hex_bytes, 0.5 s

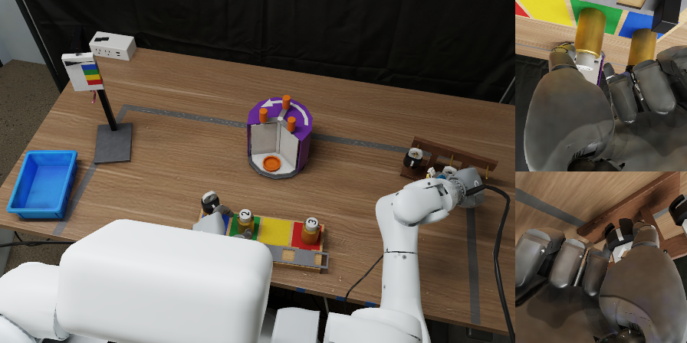R 475 997 691, -4 80 60, -99 -9 6, 40, tips -23 -131 245, -20 -184 246, -3 -139 141, 17 -141 135, 35 -148 125. L -46 998 562, 40 78 48, -69 -8 72, 47, tips -65 137 225, -63 195 226, -30 149 127, -9 151 124, 10 157 116. Camera 1093, 0 81 58, 100 0 0

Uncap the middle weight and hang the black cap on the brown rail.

74A7B48A57E18037CEFFF8008008008008008008008008008008008008008008008008008008008008007AE800800800800800800800800800800800800800800800
